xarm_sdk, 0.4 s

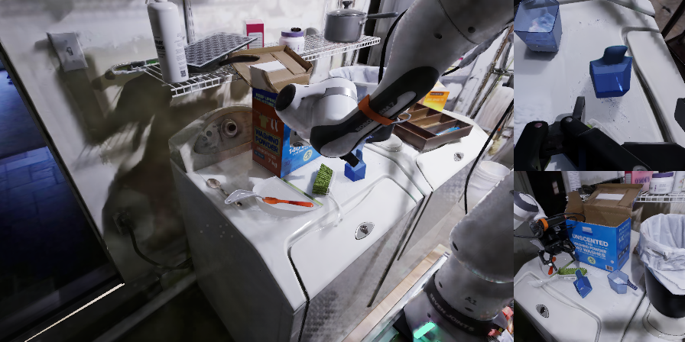R 417 -125 114, -11 -73 -68, -99 17 -2, 87. Camera 17 517 567, 65 -48 -59, -58 -81 1
arm.set_servo_cartesian([417.2, -124.5, 114.3, -177.9, -47.3, -101.2])
arm.set_gripper_position(830)

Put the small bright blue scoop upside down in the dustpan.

arm.set_servo_cartesian([418.2, -145.9, 120.8, -180.2, -49.5, -96.2])
